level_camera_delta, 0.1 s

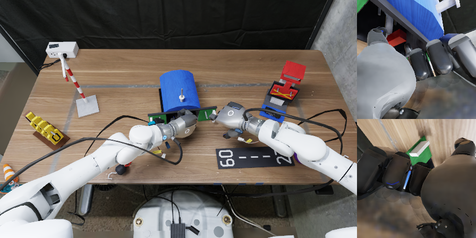R 165 778 456, 15 91 40, 55 26 -79, 66, tips -90 -126 224, -86 -204 225, -38 -138 130, -17 -140 127, 0 -150 119. L 14 818 535, -10 33 94, 99 -4 12, 43, tips -59 145 220, -60 200 221, -22 148 125, -2 150 121, 15 159 110. Camera 869, 0 85 53, 100 0 0

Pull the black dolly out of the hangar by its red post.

R500500500500500500502t500499500i500500500 L500502503500500501457t506513497i506484497
